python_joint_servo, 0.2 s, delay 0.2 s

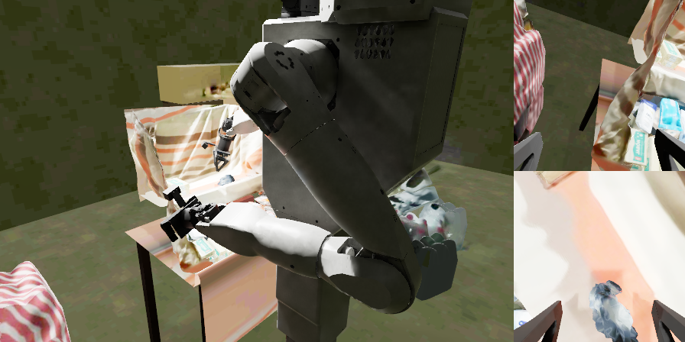R joints -72 -37 95 55 -43 -36 43, 764 -251 109, 19 27 -94, 83 -56 1, 73. L joints -44 -6 6 -133 15 22 5, 362 234 161, 93 -4 -36, 7 -95 30, 89. Torso joints -60. Base. Head 0 54. Camera -453 702 644, 66 -67 -34, -71 -70 0
right.servo_j([-1.256, -0.652, 1.662, 0.962, -0.746, -0.621, 0.749])
right.gripper.move(0.073)
left.servo_j([-0.763, -0.108, 0.111, -2.313, 0.270, 0.386, 0.089])
left.gripper.move(0.089)
torso.move(-0.060)
base.move(0.000, 0.000, 0.000)
head.move(0.000, 0.947)

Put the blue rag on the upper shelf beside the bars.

right.servo_j([-1.244, -0.652, 1.622, 0.914, -0.583, -0.532, 0.903])
right.gripper.move(0.068)
